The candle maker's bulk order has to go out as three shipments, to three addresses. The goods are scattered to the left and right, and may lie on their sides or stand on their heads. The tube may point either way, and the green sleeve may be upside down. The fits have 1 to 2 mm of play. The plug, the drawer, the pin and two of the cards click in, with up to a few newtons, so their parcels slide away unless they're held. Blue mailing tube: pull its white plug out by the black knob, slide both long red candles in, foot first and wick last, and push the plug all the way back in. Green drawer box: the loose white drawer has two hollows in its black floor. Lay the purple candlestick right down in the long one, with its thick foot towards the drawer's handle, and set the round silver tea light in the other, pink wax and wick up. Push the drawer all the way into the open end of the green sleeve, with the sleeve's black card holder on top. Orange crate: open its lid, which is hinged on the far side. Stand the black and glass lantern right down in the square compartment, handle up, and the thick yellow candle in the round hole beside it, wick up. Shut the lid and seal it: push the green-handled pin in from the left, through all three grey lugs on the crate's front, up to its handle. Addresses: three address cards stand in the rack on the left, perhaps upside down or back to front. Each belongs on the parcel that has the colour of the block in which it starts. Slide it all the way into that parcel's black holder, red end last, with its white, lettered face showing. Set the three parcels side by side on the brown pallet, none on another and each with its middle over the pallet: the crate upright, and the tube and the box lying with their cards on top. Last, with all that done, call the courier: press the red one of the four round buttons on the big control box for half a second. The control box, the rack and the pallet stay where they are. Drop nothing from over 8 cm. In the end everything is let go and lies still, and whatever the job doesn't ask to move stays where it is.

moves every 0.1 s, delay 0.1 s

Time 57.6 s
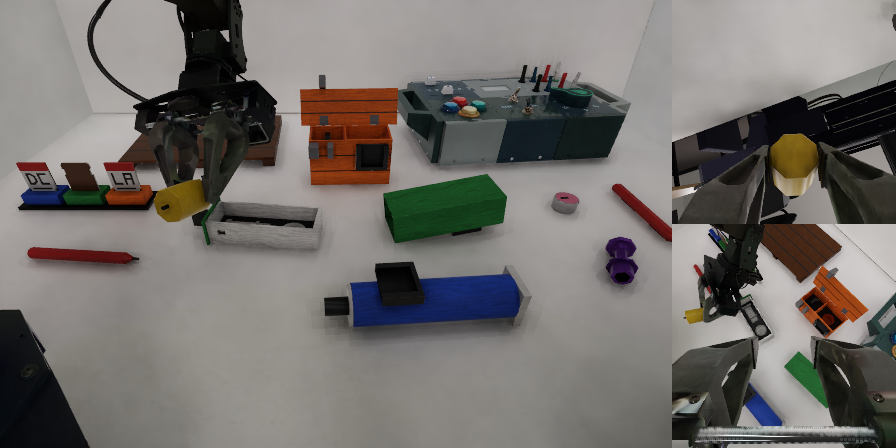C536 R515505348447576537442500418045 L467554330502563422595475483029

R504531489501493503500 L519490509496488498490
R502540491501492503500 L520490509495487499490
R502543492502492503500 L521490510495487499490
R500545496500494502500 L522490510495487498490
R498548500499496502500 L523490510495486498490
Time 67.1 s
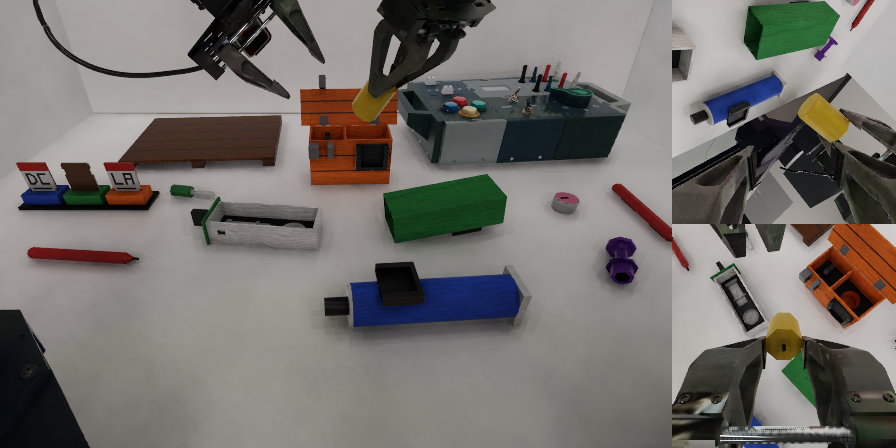C536 R511537359455585527437492423030 L490536364570558459571439534049

R500505541490511487490 L493496520523511498500
R501505542490512487490 L494496520523511498500
R501503528493508492490 L495495515516507499500
R502503528493508492490 L495494516517507499500
R501505533491511490490 L494496518520509499500
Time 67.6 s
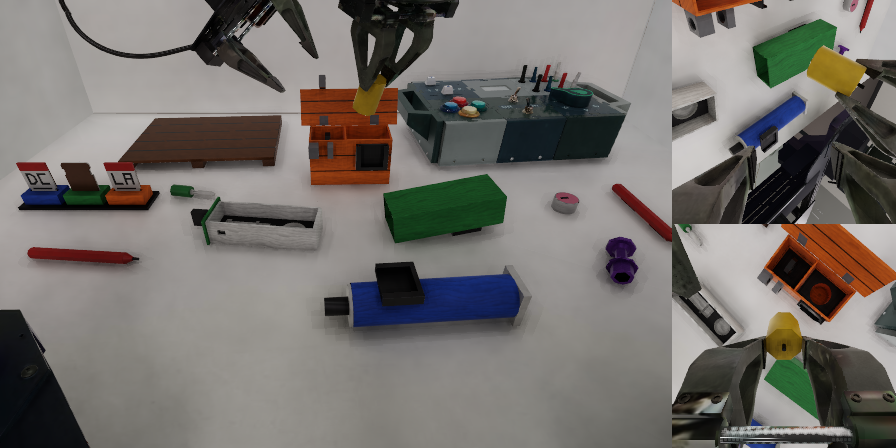C536 R510541375477596517423493437030 L488536370565568466573432503049

R500503524494508493490 L494495516516506499500
R501506525494508492490 L494494516516507499500
R500508531492511491490 L493495518519509498500
R501506523494508493490 L494495516516506499500
R501509517495507494490 L494494515515504499500
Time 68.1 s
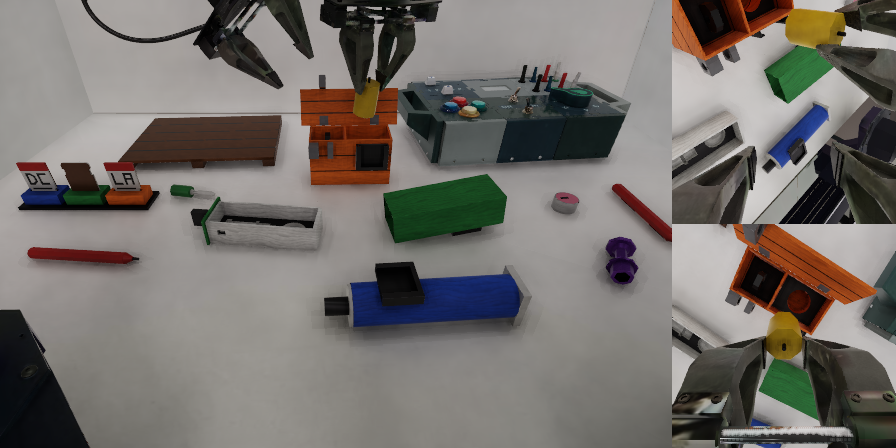C536 R510547386493600506413496451030 L486537375562574473571432479049

R501512515496507495490 L494495514514505499500
R500515513495507494490 L493496514514505499500
R501510511496505495490 L494497512511504499500
R500502507499503498490 L493497514515506499500
R499495504 L493497515518508499500
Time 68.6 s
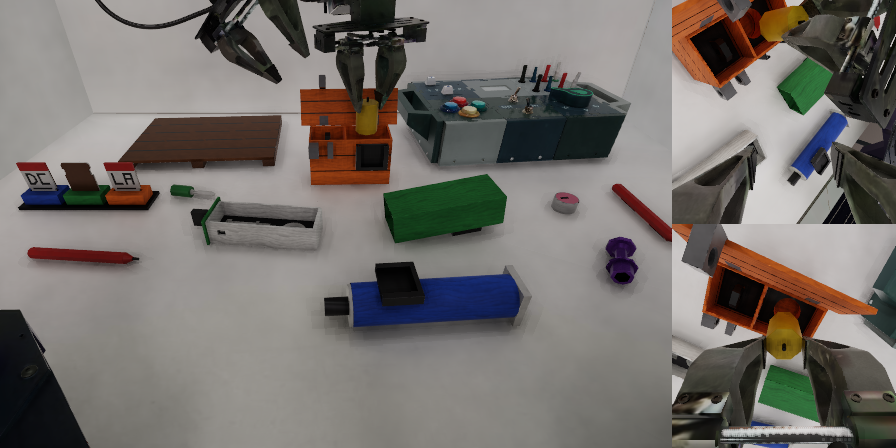C536 R510555390501600498409500459030 L485537378562576480568436464049

R500492504 L493497512515506499500
R500491504 L493498511513505499500
R500491503 L494498511515506499500
R500491503 L493499511515506499500
R500491503 L494499511517507499500
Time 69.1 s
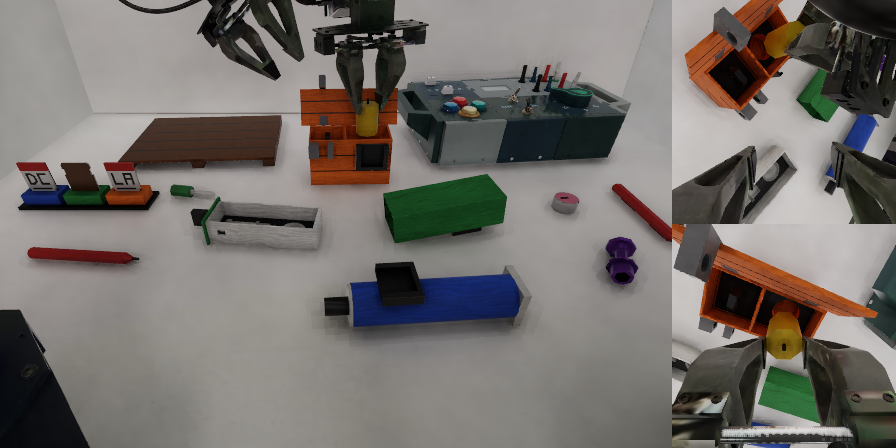C536 R510555391501600498408500460030 L484538382561579490561446442049

R500492502 L494502509518508499500
R499493501 L495500509515505499500
R499493502 L496497506508502499500
R499494502 L496496505504500500500
R499496501 L496496505503500500500
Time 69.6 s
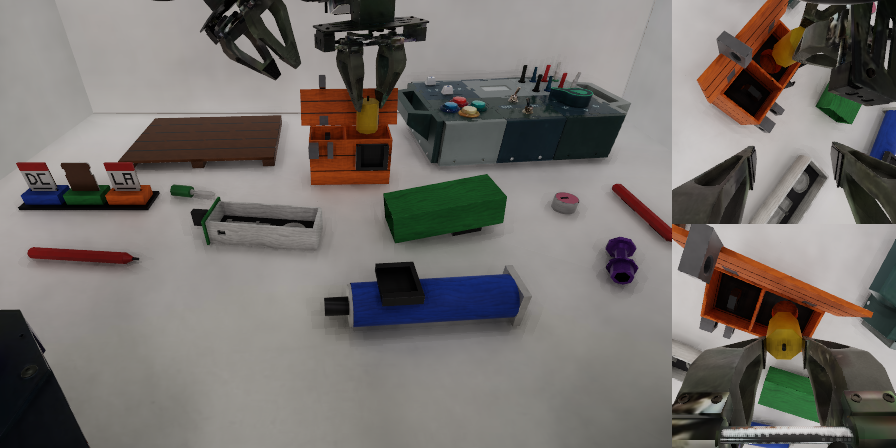C536 R510554391501600499408500460030 L483539384561579497556455430049

L496496504
L496496503
L496497504
L498498503
L500499502
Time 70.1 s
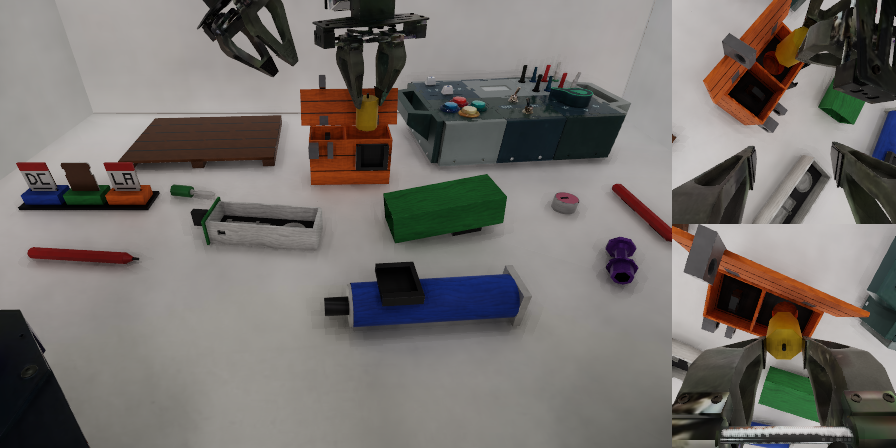C536 R510553392500600499408500460030 L482539384561579499556456430049

L500499501
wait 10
R502499499
R504499497
R504507496
R504516496498500499490
R503520496
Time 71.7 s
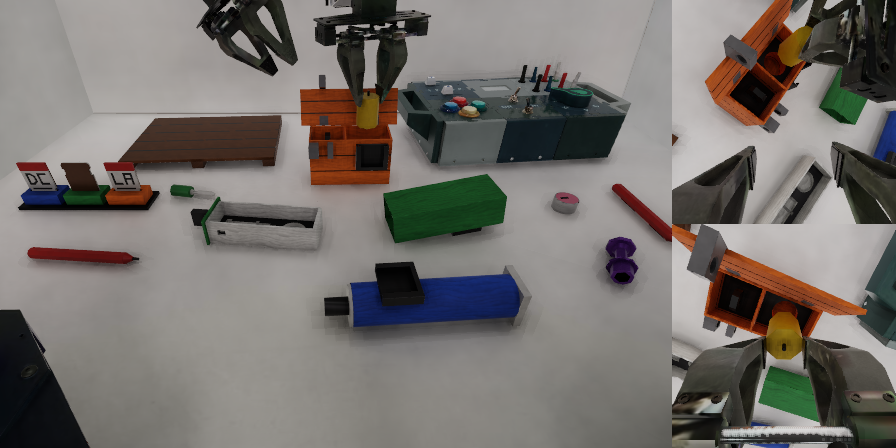C536 R511553392500600500408500460030 L482538385561579499556456429049

R503521496
R502523495497500498490
R503525495497500498490
R503524494497500498490
R502523495497499498490
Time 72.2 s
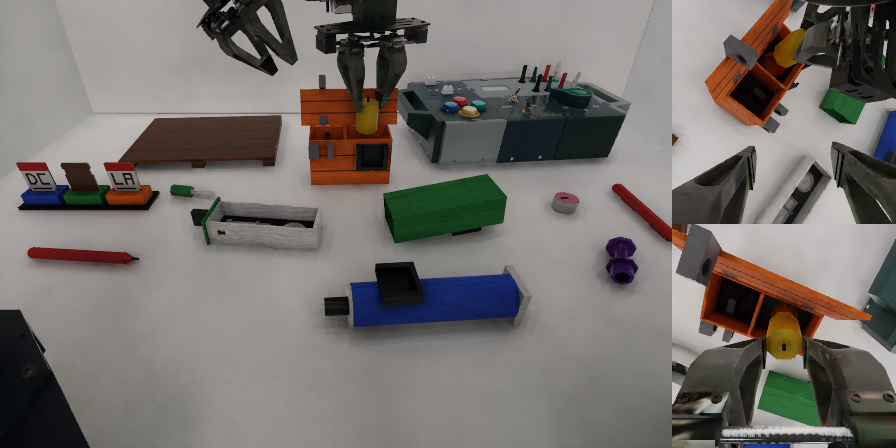C536 R510555392499600501408500460030 L482538385561579499556456429049

R502524496498499498490
R501524497
R502522496
R502519495497500499490
R503516495497500498490
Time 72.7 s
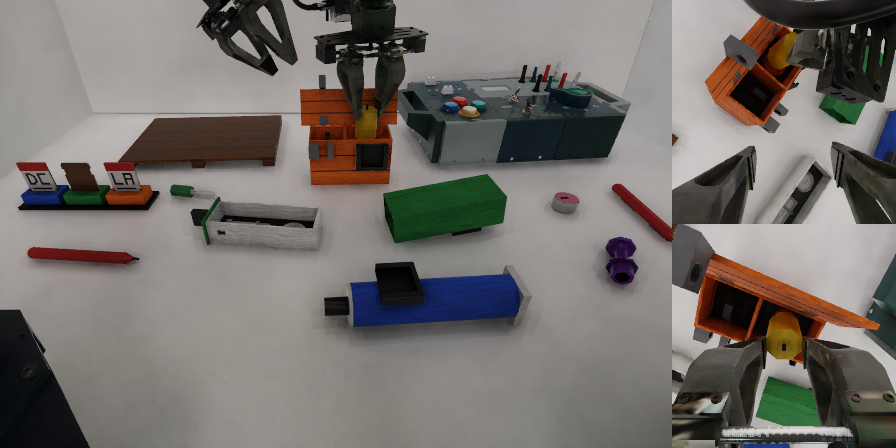C536 R510558393499600502408500460030 L482538385561579499556456429049

R503515495497500498490
R503516494497500498490
R503515495497500498490
R502513495
R502508497
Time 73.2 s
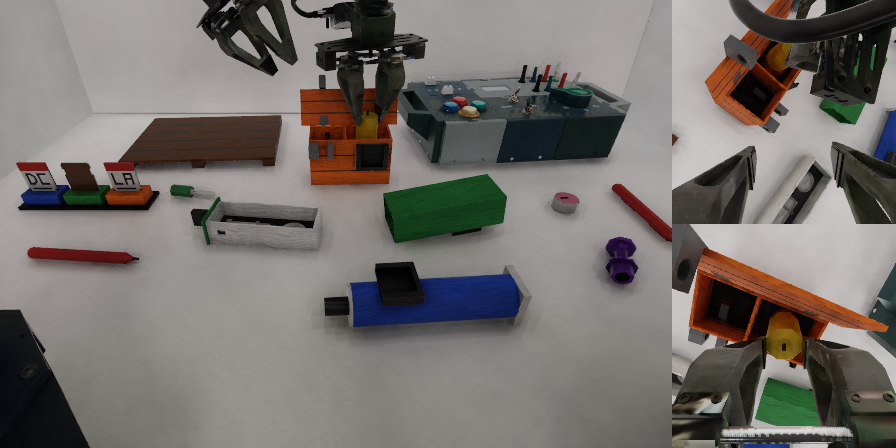C536 R511560392500600501408500460030 L482538385561579499556456429049

R502505498
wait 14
R499500501
R499500500
R500502501
R500502501
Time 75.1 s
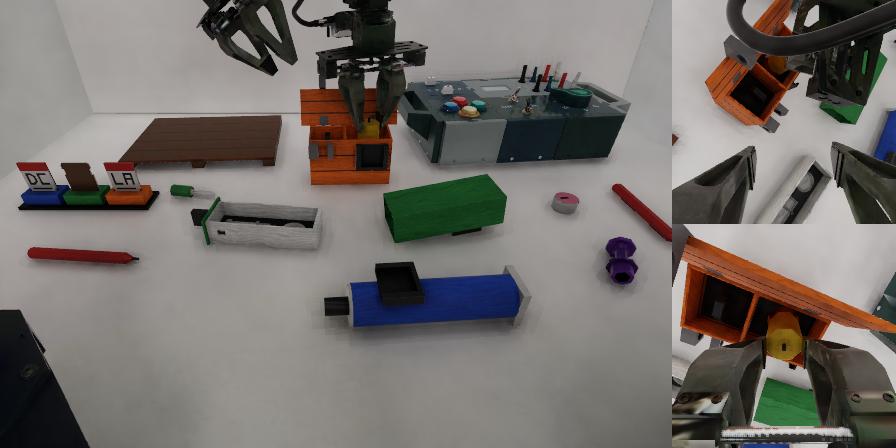C536 R511562391501600499408501460030 L482538385561579499556456429049

R500502501
R499502500
R499505500
R499507500
R500507501
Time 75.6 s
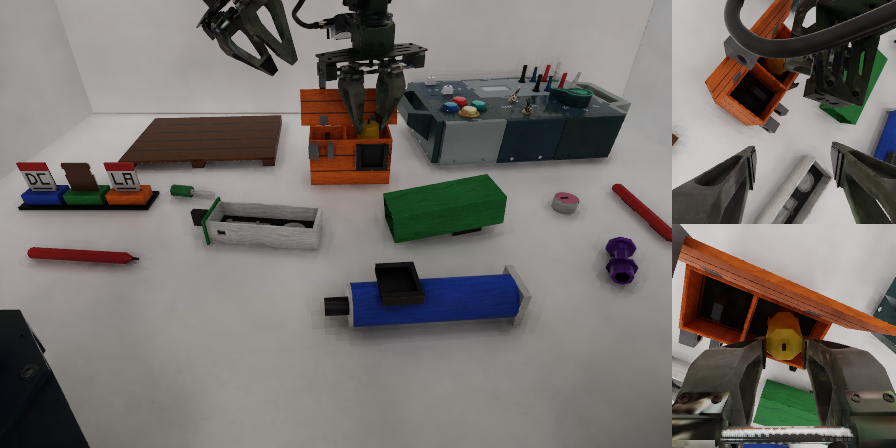C536 R511563391501600499408501460030 L482538385561579499556456429049

R500500500
R500500500
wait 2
R502495499
R502488499
R501488500
R500488501
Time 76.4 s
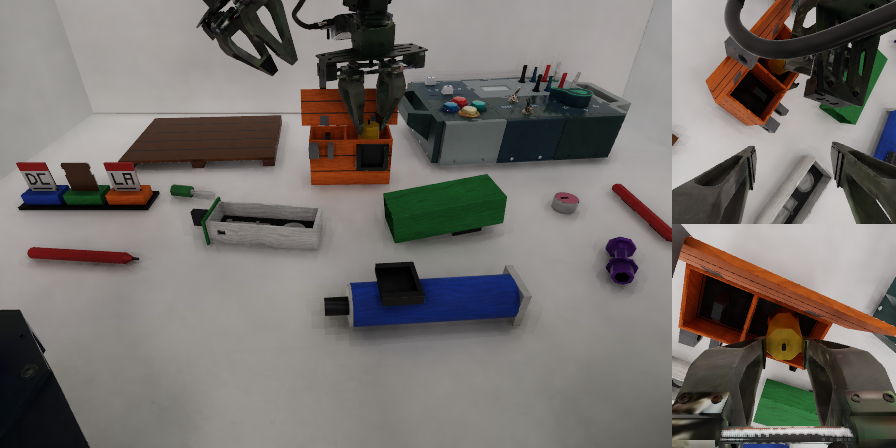C536 R511563391501600498408501460030 L482538385561579499556456429049

R499489502
R498489503
R497488503
R498489503
R498489504
R498492503
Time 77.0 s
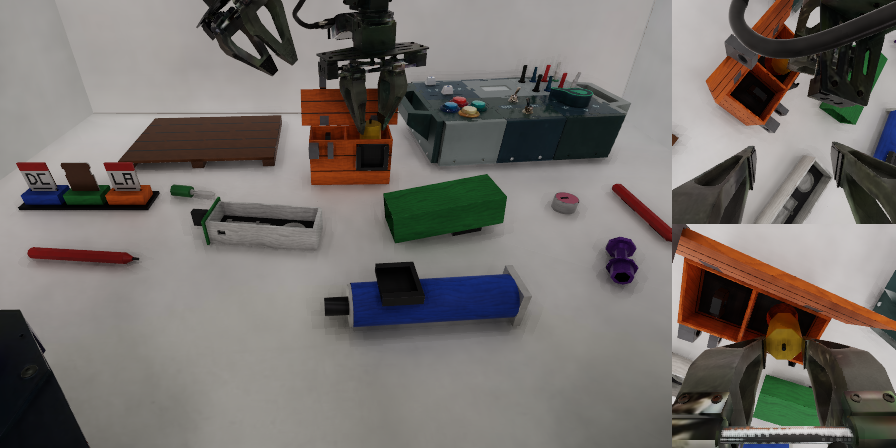C536 R512562390502600498408501460030 L482538385561579499556456429049

R499495502
R500498501
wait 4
R500503500
R500506501
R499506501
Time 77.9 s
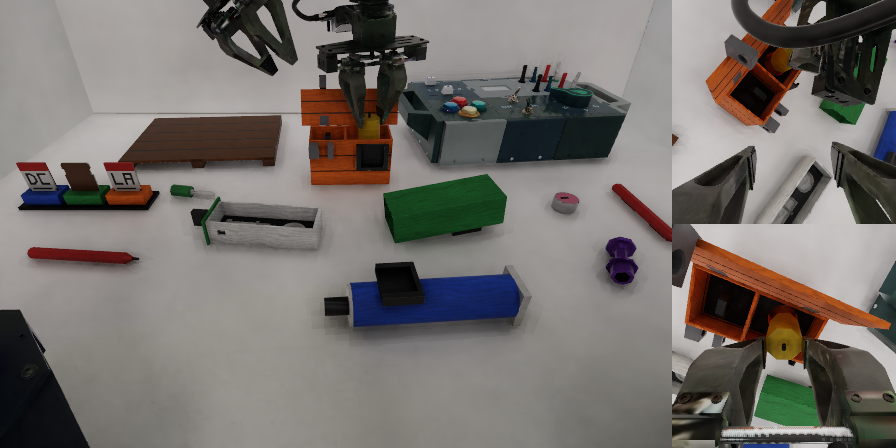C536 R511560391501600500408501460030 L482538385561579499556456429049

R501506500
R500506499
R500506499
R500506499
R500506499
R500506499
R500506499
R500505499
R501504499
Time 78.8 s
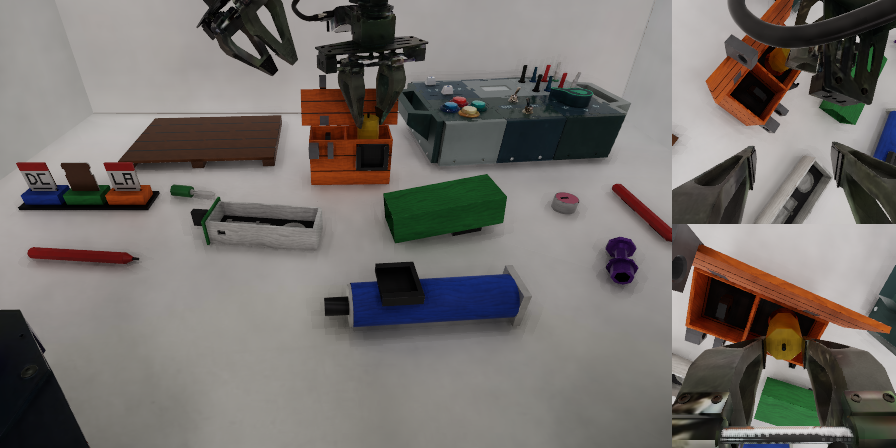C536 R511561392501600500408500460030 L482538385561579499556456429049

R502503500
hold
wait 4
R501502498
R502504497499500499490
R502505496
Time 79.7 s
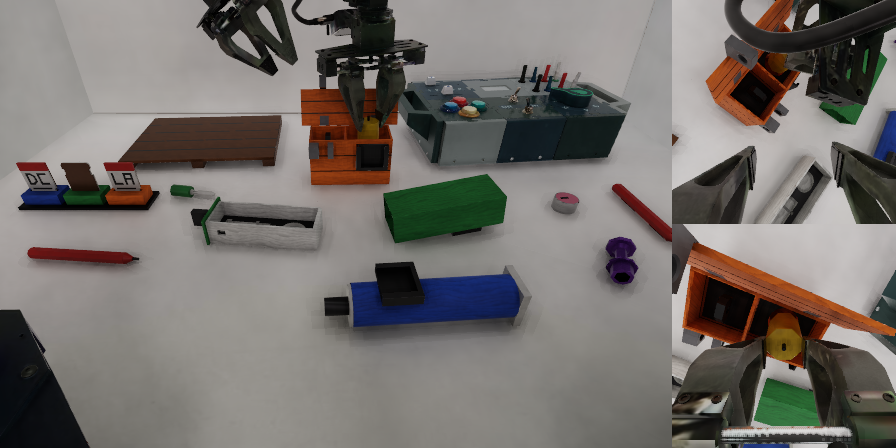C536 R511562391501600499408501460030 L482538385561579499556456429049

R502505496
R501506497
R502506498
R501506497
R501508497
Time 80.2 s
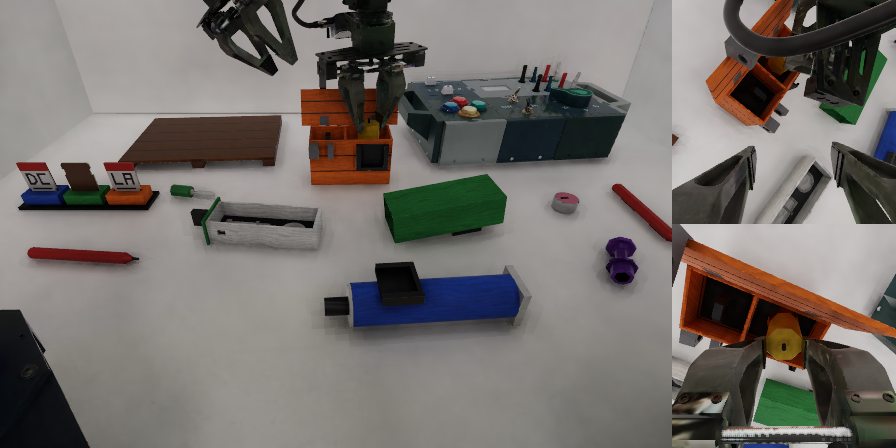C536 R511563391501600499408501460030 L482538385561579499556456429049

R501510498
R502509497
R503511497
R502511497
R502510496
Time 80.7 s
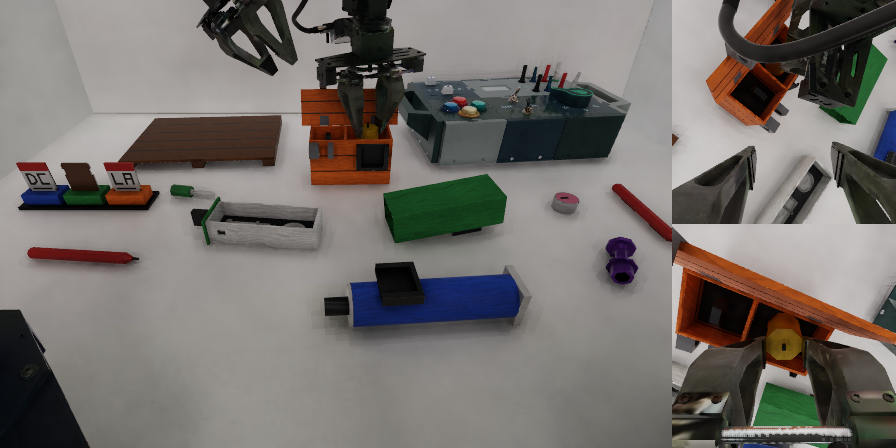C536 R511565392501600499408501460030 L482538385561579499556456429049

R502510496
R502511497
R503509497
R501507499
R500508501500500500490
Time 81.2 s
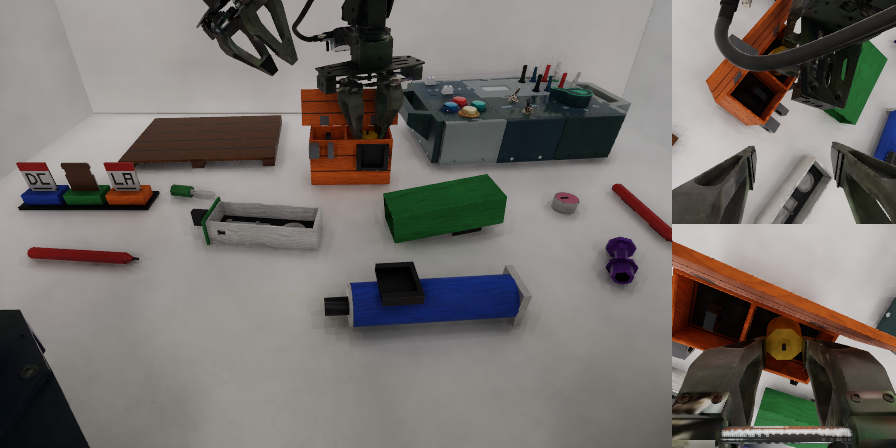C536 R511568391501600499408501460030 L482538385561579499556456429049

R499506500
R499503500
hold
hold
hold
R500501499500500500514 L499501506507501499500
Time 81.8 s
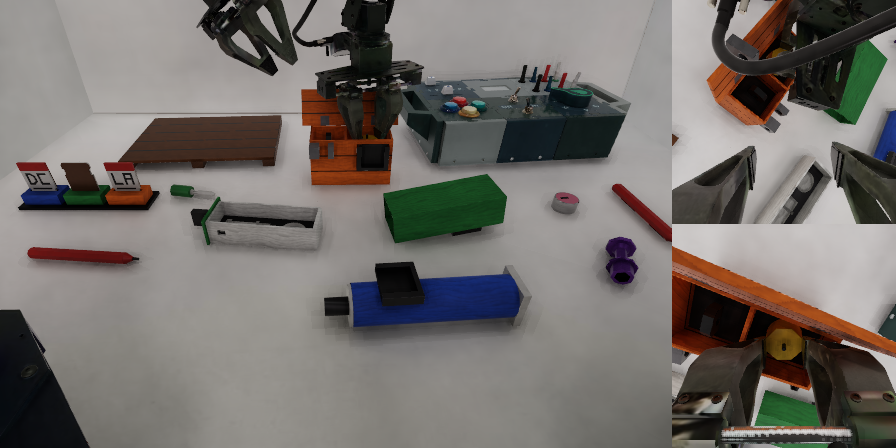C536 R511569392501600499408501460030 L482538385561579499556456429049

R501501499500500500506 L498503510514502497500
R501491500 L496507515517501497500
R500483501501500501500 L495507517518501496500
R499475501 L496508519519501496500
R498467502 L497512519518501496500
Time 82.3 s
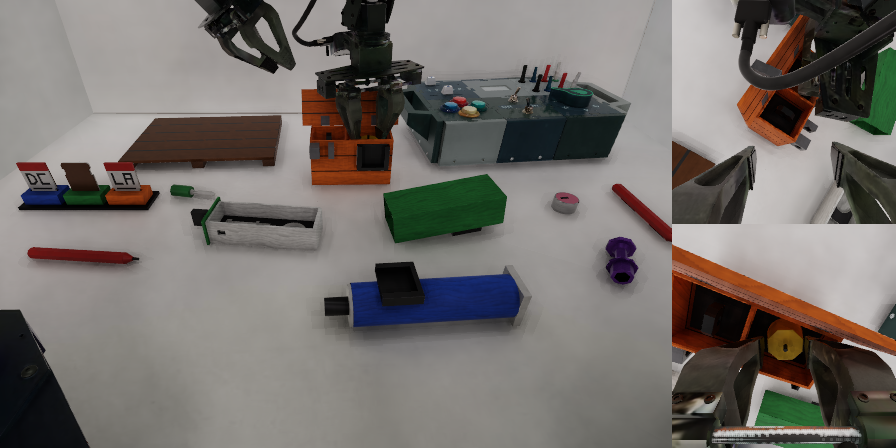C536 R511568391501600499408501460035 L481540391564575515551473418049

R499467501501500500500 L498518520517501497480
R499469502 L499524519515501497480
R511476494501507501500 L503529516514500496488
R522481485502513501500 L506533514512500496500
R525487483502514501500 L507531509508499497500
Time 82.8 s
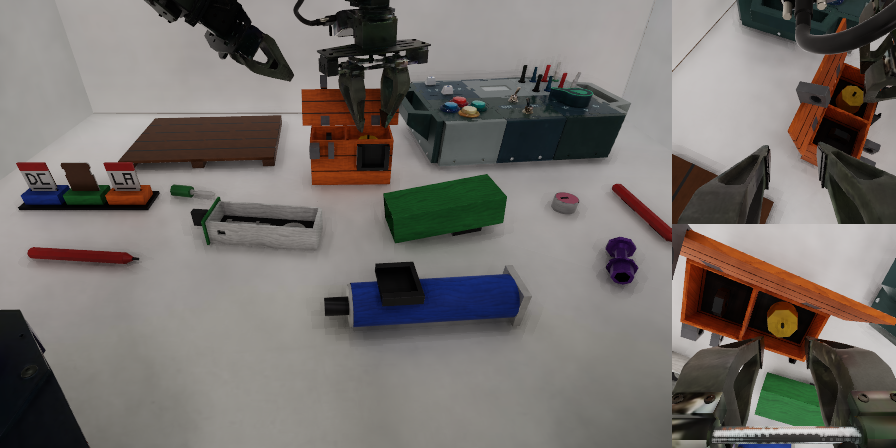C536 R513561389502600498407501464035 L481546402568565534546497411029

R528491481502512501500 L505521503503499498500
R531494478501511501500 L504512497
R533494475501511501500 L503508495
R524494482501508501500 L504507493
R524495482501508500500 L504507493
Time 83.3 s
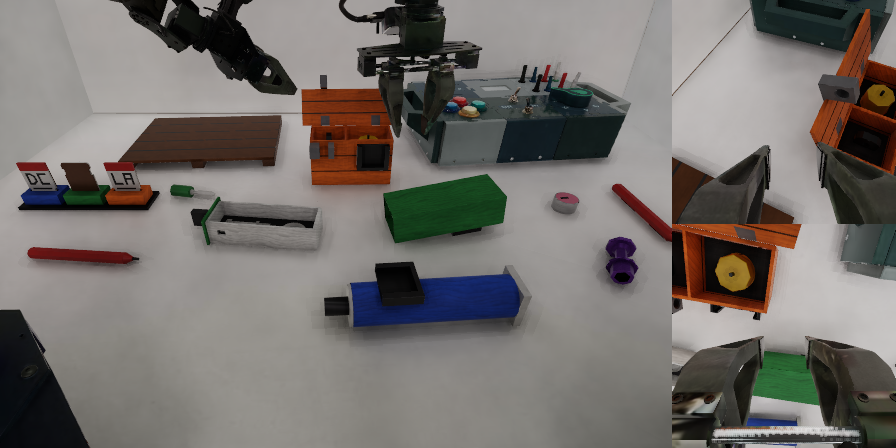C536 R527559379501600499401501483035 L481551405569561539548503412029

R527497477500509500500 L504507493
R532497474501510500500 L502506495
R525497482501508500500 L503503496
R525498482501508500500 L502502498
R528500478500509500500
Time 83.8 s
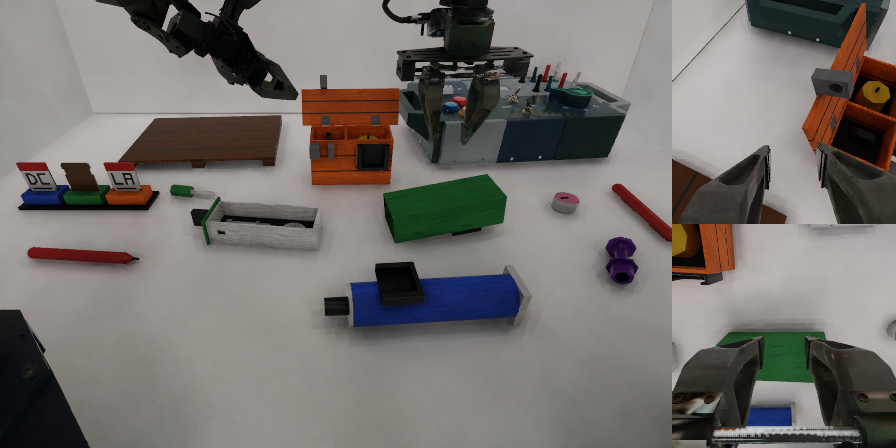C536 R537559371501600499400501495035 L482553403569561538547501412029

R533500474500510500500
R525500481500507500500
R525501481500508500500
R528503477500509500500
R533503473500510500500
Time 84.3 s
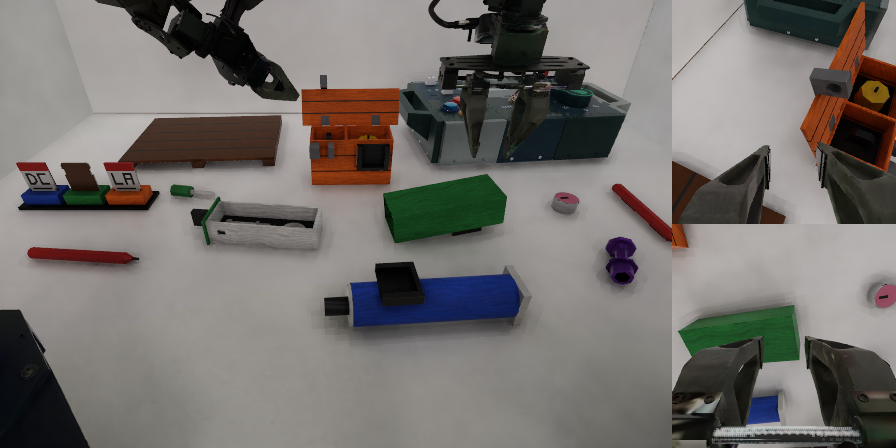C536 R550560361501600499400501508035 L482553403569561538547501412029

R526503480500508500500
R525504480500508500500
R527506476499508500500
R532507472499510500500
R525506479499508500500
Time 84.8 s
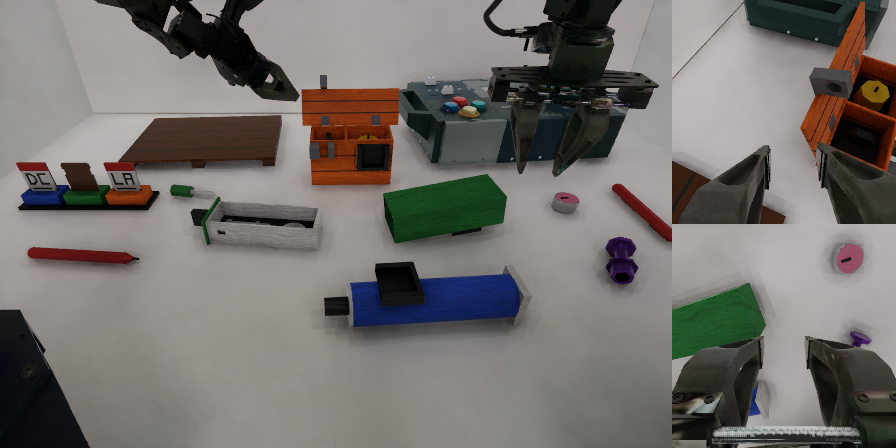C536 R561561353500600500402500519035 L482553403569561538547501412029

R524507478499508500500
R527509475499509500500
R531511473499511500500
R524510478499509500500
R518511482499508500500
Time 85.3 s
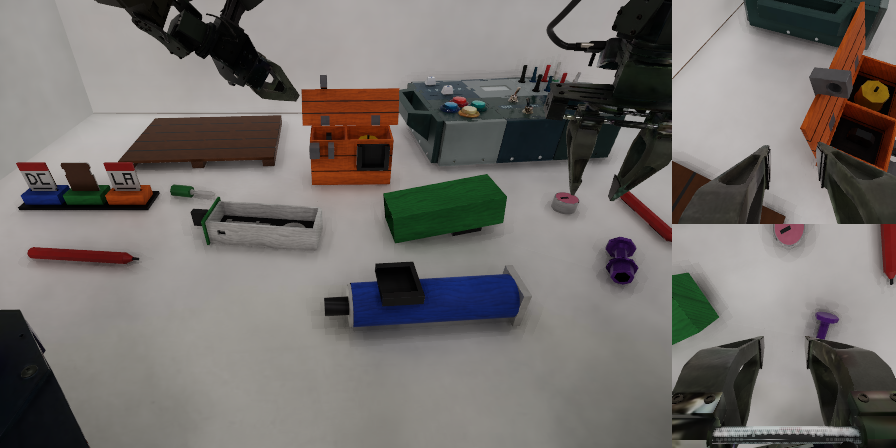C536 R574564344500600501406500535035 L482553403569561538547501412029

R514513484498507500500
R513514485498507500500
R511513486498506500500
R509512487498505500500
R507512488497504500500
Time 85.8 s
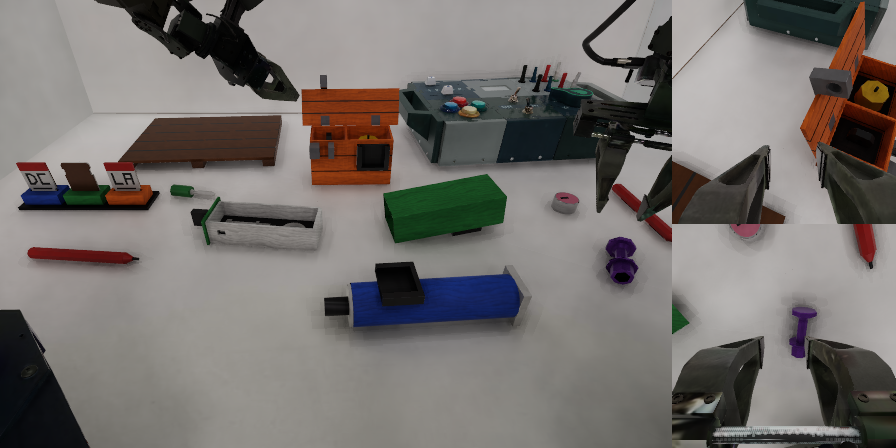C536 R579567341500600502409499542035 L482553403569561538547501412029

R506511488497504500500
R506511489497504500500
R506511487496504500500
R506511488497503500500
R503509489497502500500
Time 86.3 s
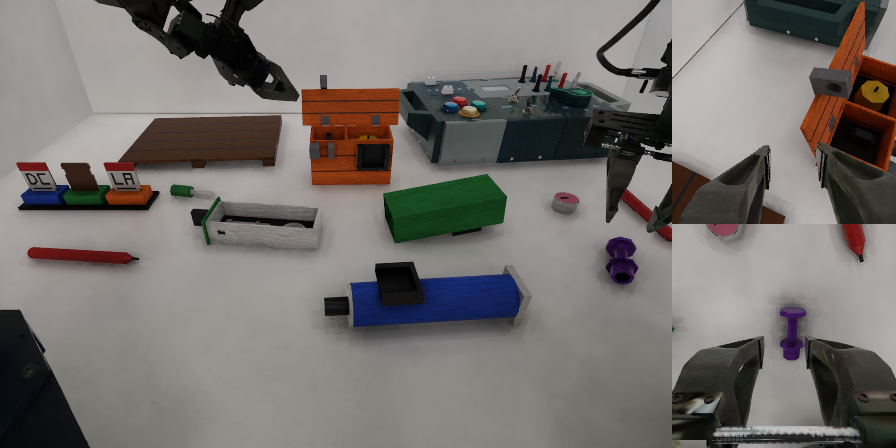C536 R581569339500600502411499547035 L482553403569561538547501412029

R501507492497501500500
R500506492497501500500
R500506491497501500500
R500506492497501500500
R500505492497500500500
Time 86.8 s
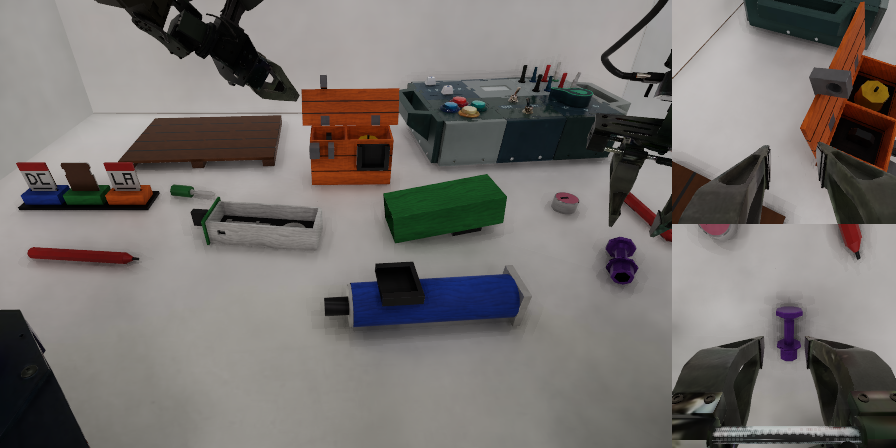C536 R582570338500600502412499548035 L482553403569561538547501412029

R501504494
R501503496
R501502497
hold
hold
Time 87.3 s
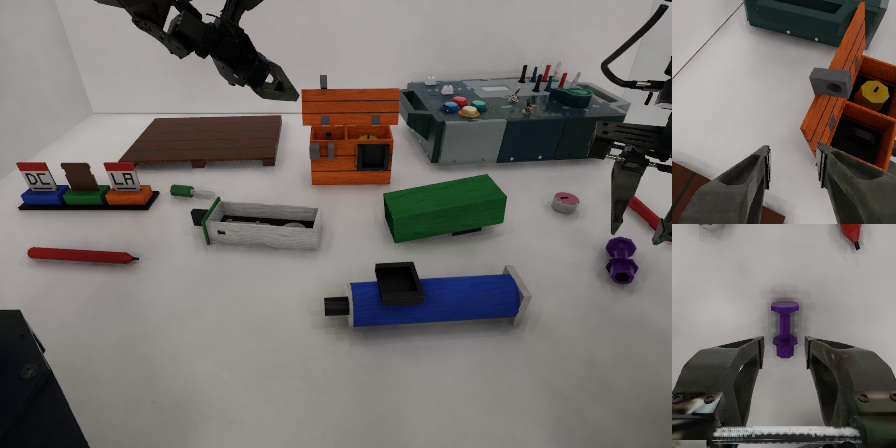C536 R582571337500600500412500548035 L482553403569561538547501412029

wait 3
L514500500
L530500500
L528500500
L516499500
L502499502
L497501494
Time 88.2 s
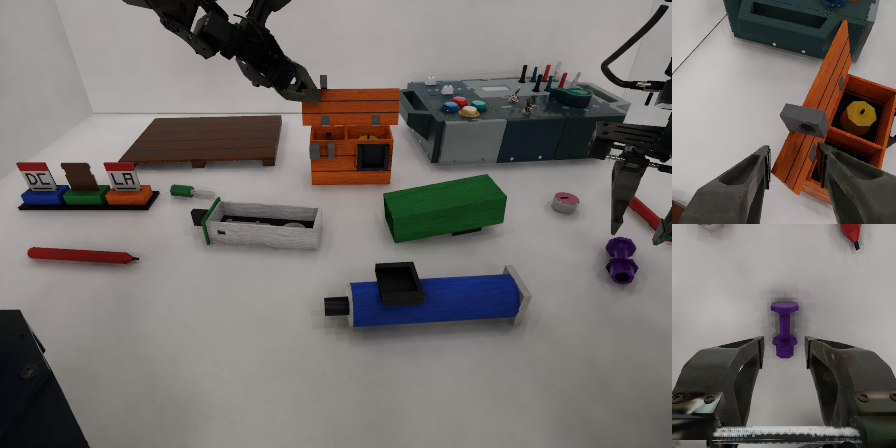C536 R582571337500600500412500548035 L491553402570562537546501411029

L497501486
L496504480
L497502480
L493499486501492500500
L489497492501484500500
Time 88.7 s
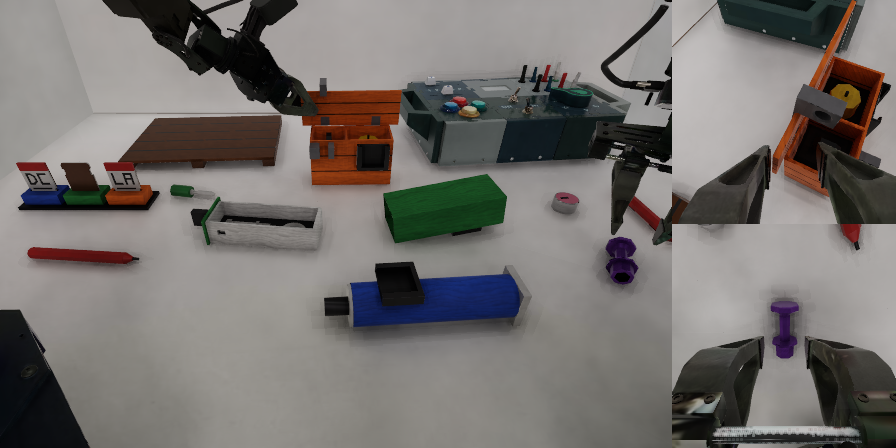C536 R582571337500600500412500548035 L489557395568562539549500413029

L489497495501480500500
L489498495501478499500
L489503493500478500500
L489506492499478501500
L492511491499486501500
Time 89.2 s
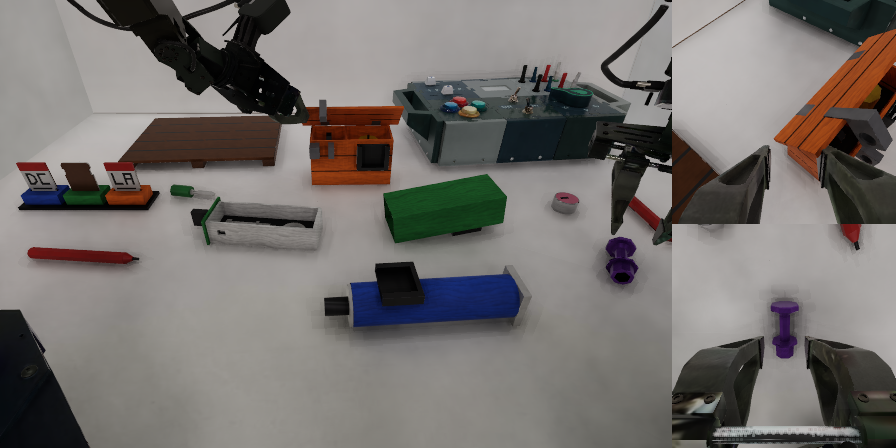C536 R582571337500600500412500548035 L485558393554562557571502430029

L495514490499493500500
L496517493499497499500
L496523494
L496525496
L497526498
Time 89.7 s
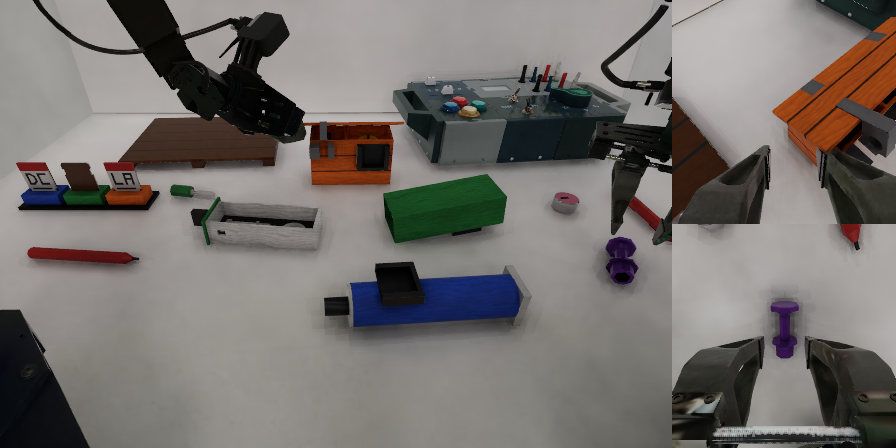C536 R582571337500600500412500548035 L483564390549562561577502437029

L488515491
L481503486
L481500488
L481476492
L481457493
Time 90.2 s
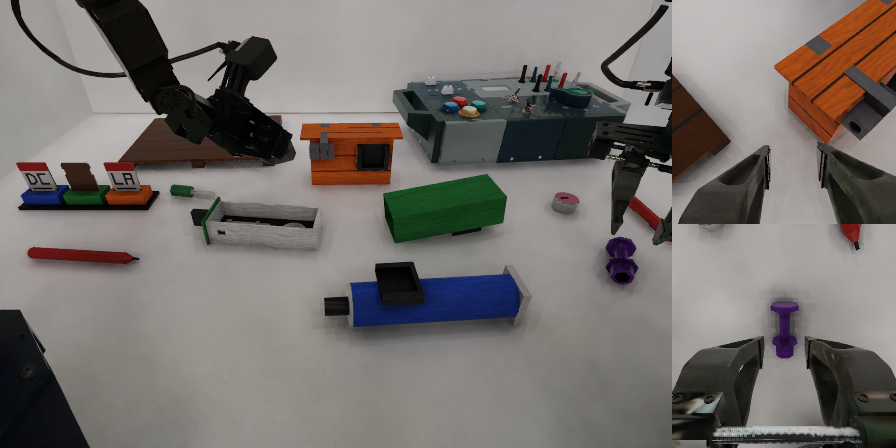C536 R582571337500600500412500548035 L478568385549564560577500436029

L485465496
L490484497
L495498497
L496499498
L496499499
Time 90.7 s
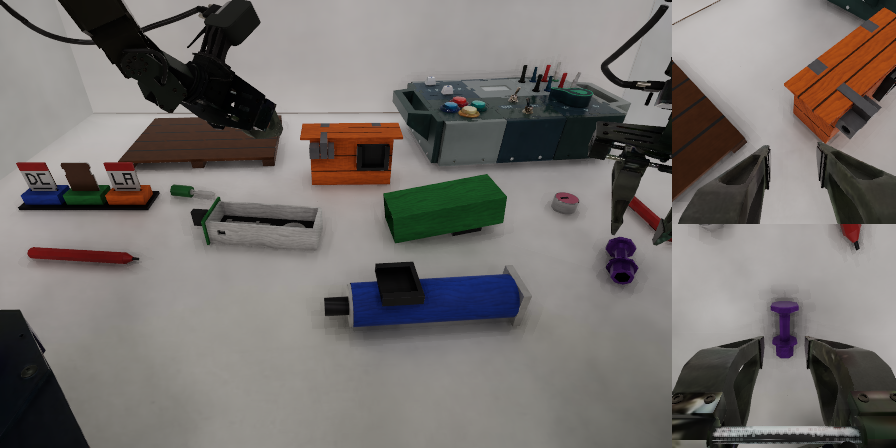C536 R582571337500600500412500548035 L476559384549563560577501436029

L496499499
L497499500
L498499500
hold
hold
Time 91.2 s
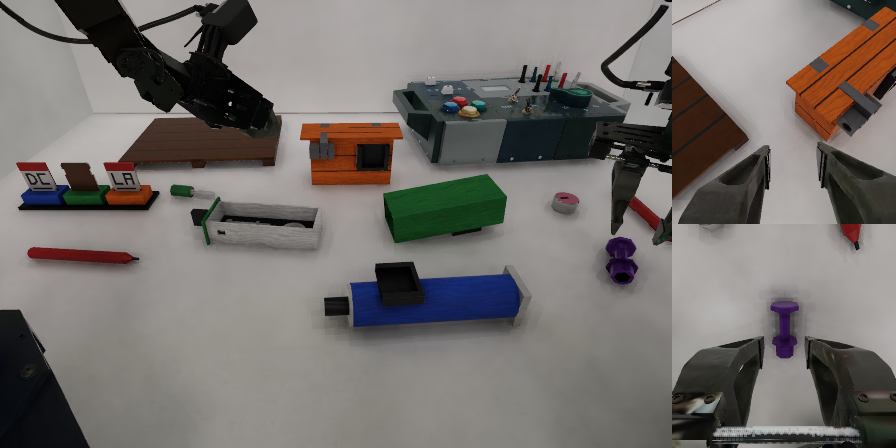C536 R582571337500600500412500548035 L475559384549563561577501436029

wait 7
R499506500
R499512499
R500515500
R500515499
R500513500
R500508499
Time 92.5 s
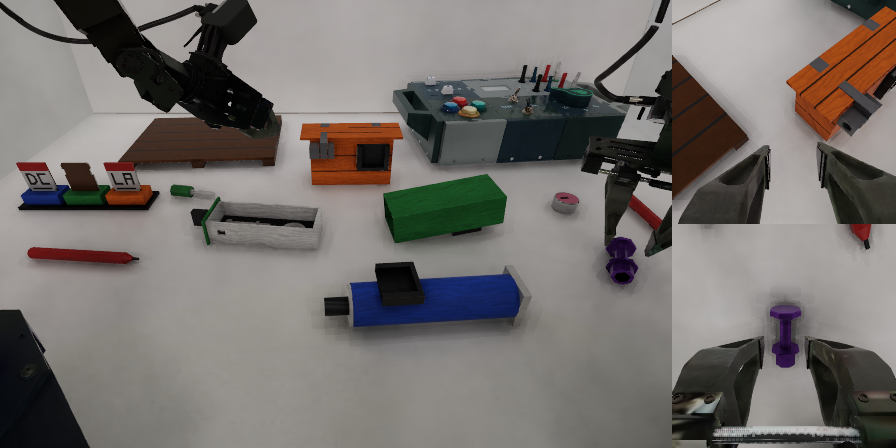C536 R582576337500600500412500547035 L475559384549563561577501437029

R500507500
R500507500
R500509499
R500509499
R500508499
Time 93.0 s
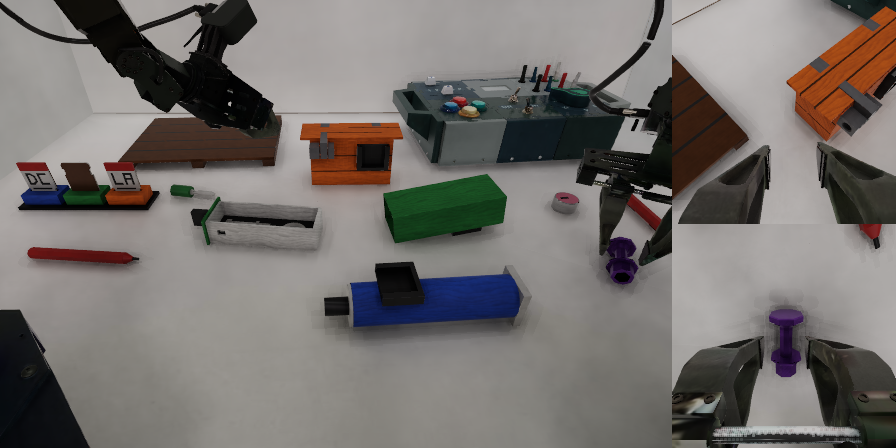C536 R582580337500600500412500547035 L475559384549563561577501437029

R500505499
R500502500
hold
hold
hold
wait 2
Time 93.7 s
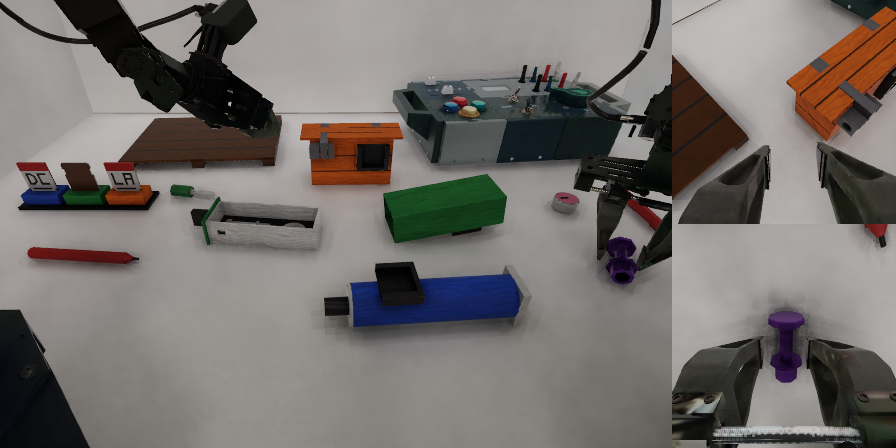C536 R582581337500600500412500547035 L475559384549563561577501437029

R500500499499500500466
R500500499499500500466
R500487500499500500480 L489499490495499496500
R500473500500501500491 L478498480491497492500
R500473502501500500491 L477498483492497494500
